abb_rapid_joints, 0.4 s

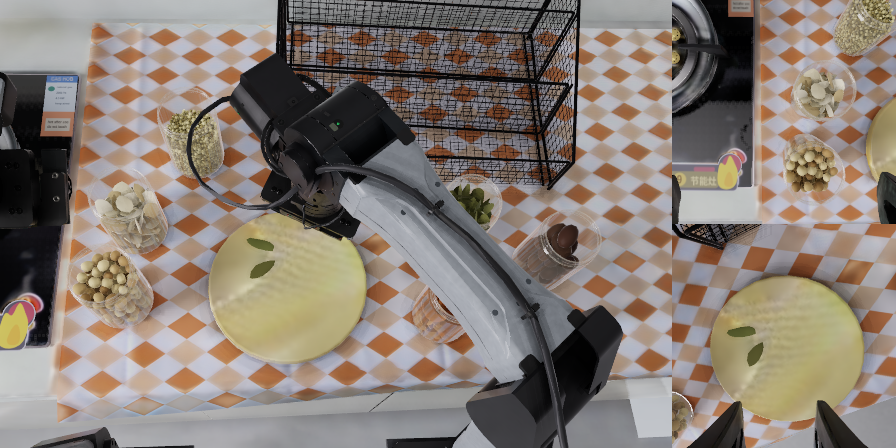R joints 39 100 104 -84 7 64, 281 -27 217, 20 1 -98, -42 -90 -9, 37. L joints 11 76 96 -84 4 8, 268 272 297, 44 1 -90, 3 -100 0, 97. Camera -2 6 878, 37 -8 -93, -3 -100 7
T_ROB_R: MoveAbsJ [39.3,99.9,103.7,-84.3,6.8,63.9], vmax, fine, tool0;
T_ROB_R: g_MoveTo 36.7;
T_ROB_L: MoveAbsJ [11.1,75.8,95.9,-84.2,3.9,8.4], vmax, fine, tool0;
T_ROB_L: g_MoveTo 97.2;

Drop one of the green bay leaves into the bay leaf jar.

T_ROB_R: MoveAbsJ [44.3,115.8,102.3,-77.3,-0.4,88.6], vmax, fine, tool0;
T_ROB_R: g_MoveTo 35.1;
T_ROB_L: MoveAbsJ [11.8,77.3,97.1,-84.1,6.3,10.3], vmax, fine, tool0;
T_ROB_L: g_MoveTo 98.2;
